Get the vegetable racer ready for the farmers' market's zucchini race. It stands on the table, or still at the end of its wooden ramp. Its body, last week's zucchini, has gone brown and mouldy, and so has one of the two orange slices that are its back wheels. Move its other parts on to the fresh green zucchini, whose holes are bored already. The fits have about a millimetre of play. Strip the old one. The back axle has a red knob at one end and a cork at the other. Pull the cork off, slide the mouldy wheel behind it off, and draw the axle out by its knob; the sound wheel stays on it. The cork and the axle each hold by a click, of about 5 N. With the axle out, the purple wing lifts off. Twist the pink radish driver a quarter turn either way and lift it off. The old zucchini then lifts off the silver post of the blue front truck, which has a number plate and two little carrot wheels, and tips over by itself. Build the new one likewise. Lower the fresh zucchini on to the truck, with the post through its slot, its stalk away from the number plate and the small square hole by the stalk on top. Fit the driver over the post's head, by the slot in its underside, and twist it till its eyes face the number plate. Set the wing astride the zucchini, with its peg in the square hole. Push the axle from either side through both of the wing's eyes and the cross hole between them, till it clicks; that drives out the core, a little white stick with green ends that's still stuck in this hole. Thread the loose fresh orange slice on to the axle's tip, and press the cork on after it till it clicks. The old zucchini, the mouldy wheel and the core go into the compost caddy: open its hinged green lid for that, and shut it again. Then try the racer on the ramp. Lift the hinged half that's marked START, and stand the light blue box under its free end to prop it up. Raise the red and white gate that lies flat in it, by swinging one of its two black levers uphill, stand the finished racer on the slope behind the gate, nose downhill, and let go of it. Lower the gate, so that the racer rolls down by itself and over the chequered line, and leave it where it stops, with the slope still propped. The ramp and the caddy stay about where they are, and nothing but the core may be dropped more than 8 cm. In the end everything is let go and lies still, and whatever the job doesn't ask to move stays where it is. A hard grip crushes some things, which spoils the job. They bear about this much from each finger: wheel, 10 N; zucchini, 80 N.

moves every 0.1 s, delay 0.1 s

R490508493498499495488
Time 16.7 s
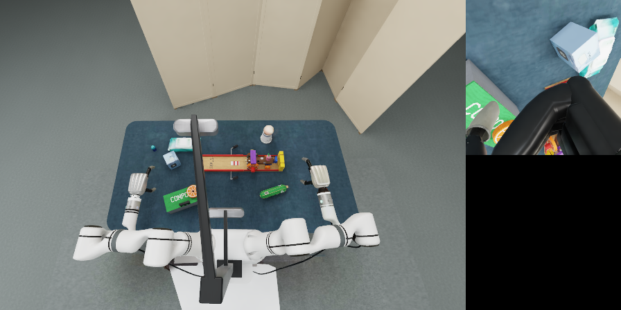C565 R584760350436562545502442582103e610699269 L389767342537581545500451587103e372697264

R481517485496497490488
R467528474493496487485
R460534468492496483490
R456537469492495486485
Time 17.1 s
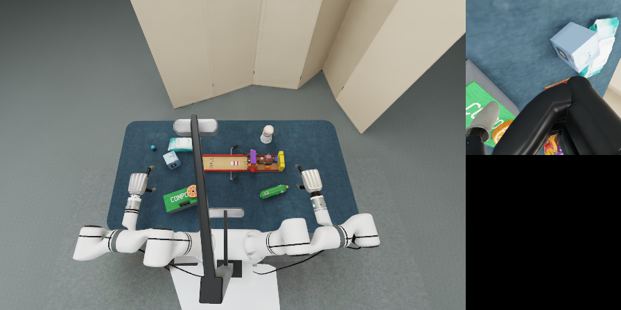C565 R575768343448576540488448584085e610701268 L389767342537581545500451587103e372697264

R460537473493496488489
R466536480494497490491
R470533486495498494495
R478528494497499496500
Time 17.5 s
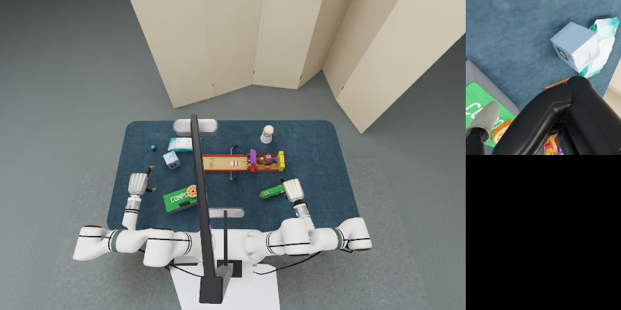C565 R560783333462587530474459587067e607710266 L389767342537581545500451587103e372697264

R484524497498499498500
R492513499
R497505500
hold
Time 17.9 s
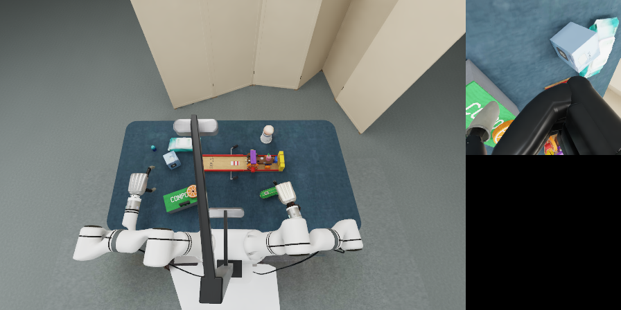C565 R555790332464589527472462588065e604718266 L389767342537581545500451587103e372697264

hold
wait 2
R500511501
R499521503
R497526504
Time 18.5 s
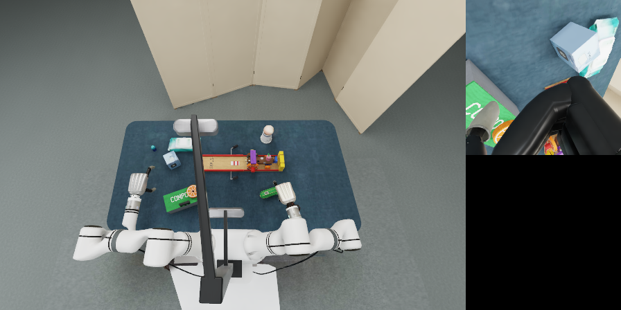C565 R555793332464589527472462588065e603720266 L389767342537581545500451587103e372697264

R496526504500499500500
R494526505
R493525506
R493520505
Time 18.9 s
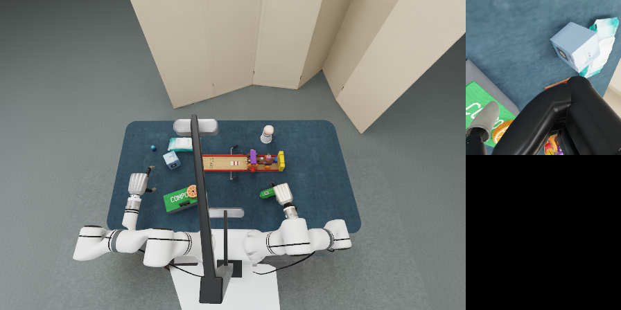C565 R554804334464589527472462588065e598728267 L389767342537581545500451587103e372697264

R494515504
R496507503500499500466
R498502501500499500466
R500500500500500500487
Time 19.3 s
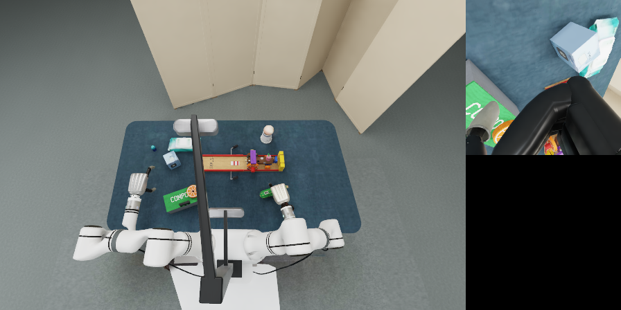C565 R551809336463589527471462588047e595732268 L389767342537581545500451587103e372697264

R500500500500500500486
R500500500500500500486
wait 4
R500490500497501499490
R500479500494502498490
R500478502483504497490
R500483503473506495490
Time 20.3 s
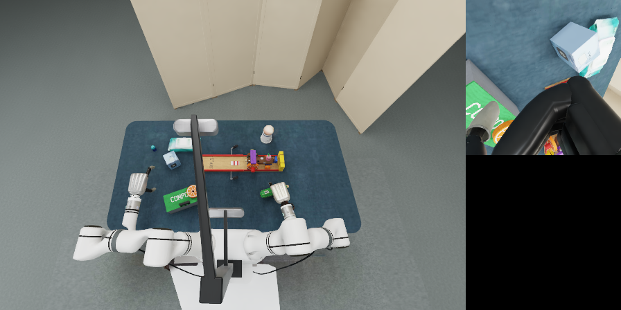C565 R552805335468593520472470591047e599726270 L389767342537581545500451587103e372697264

R496489503470506496490
R494494503470507497490
R494500503474506497490
R495503503477505496490
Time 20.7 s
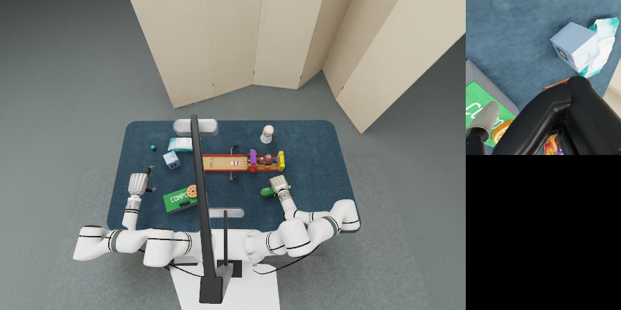C565 R552802336476596483480512597047e602711286 L389767342537581545500451587103e372697264

R497508502481504496490
R498511503484504496490
R499513503491502498490
R498512503
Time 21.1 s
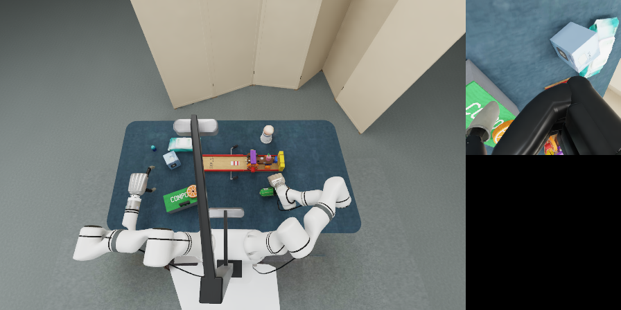C565 R551806337479590461487537592047e595702303 L389767342537581545500451587103e372697264

R499508499
R500504498
R500501500500500500520
R500501499500500500520
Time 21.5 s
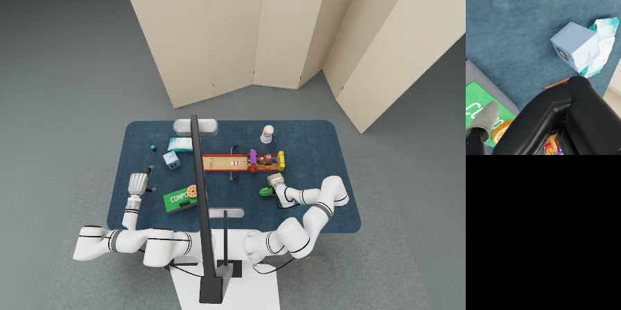C565 R551808338479589460487538591047e593703304 L389767342537581545500451587103e372697264

R500501499500500500510
R500501499500500500505
hold
hold
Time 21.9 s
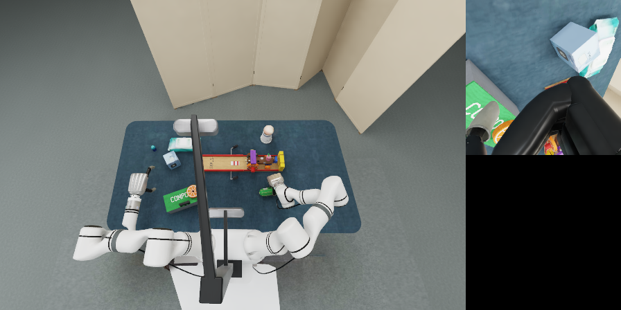C565 R551809337479589460487538591055e594703304 L389767342537581545500451587103e372697264

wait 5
R503486506
R506472513
R509465510516500502500
R509467499530500504500
R509482483533500505500
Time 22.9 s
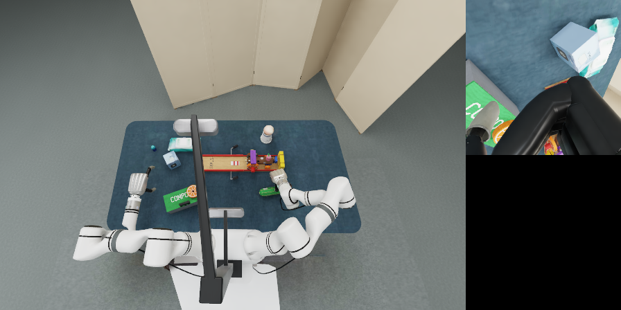C565 R554798341478594474487524596055e598700298 L389767342537581545500451587103e372697264

R505492479534500505500
R502501479532500504500e498552426
R499506480529500504500e486549440
R495513487521499502500
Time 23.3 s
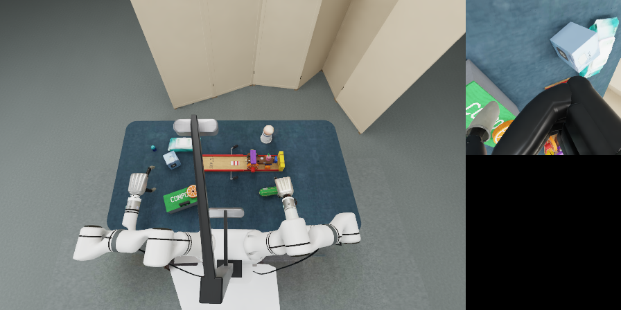C565 R556795335471594517488479597055e603719271 L389767342537581545500451587103e372697264

R495517495514499500500
R497510500507500500500
R499503500
hold
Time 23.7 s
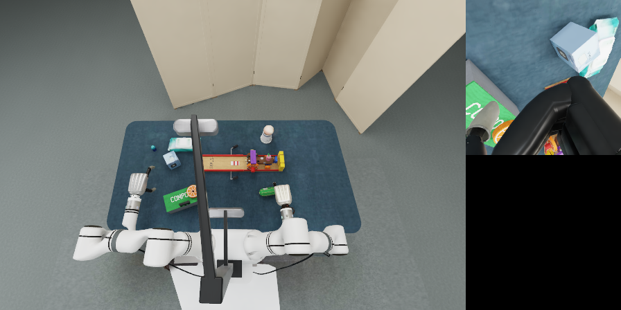C565 R555800333469589532488462592055e597730262 L389767342537581545500451587103e372697264

hold
hold
R498507504
R495515506
R492518507
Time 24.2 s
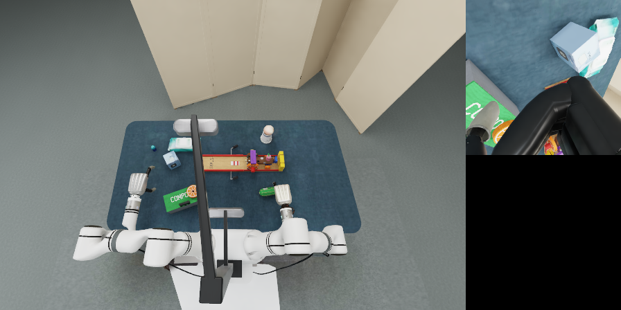C565 R555801334469589533488462592055e595732262 L389767342537581545500451587103e372697264

R492518507
R494515506
R495512505
R497507503500500500470
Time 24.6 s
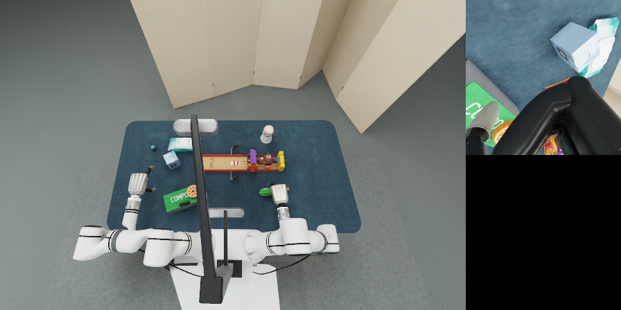C565 R552808336469589533488462592055e591736264 L389767342537581545500451587103e372697264

R498503501500499500470
R500501500500499500487
R500500500500500500487
R500501500500500499487
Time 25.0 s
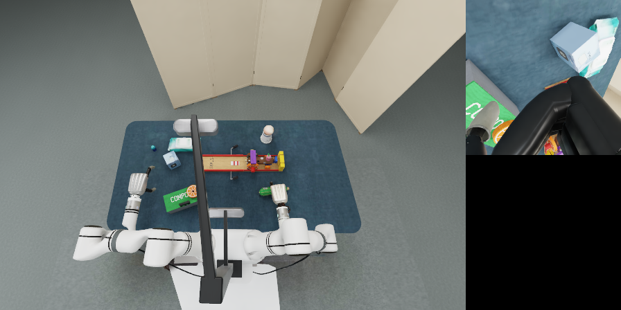C565 R552809337469589533488461591047e590737264 L389767342537581545500451587103e372697264

hold
hold
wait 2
R500490500496501500490
R500480500493502500490
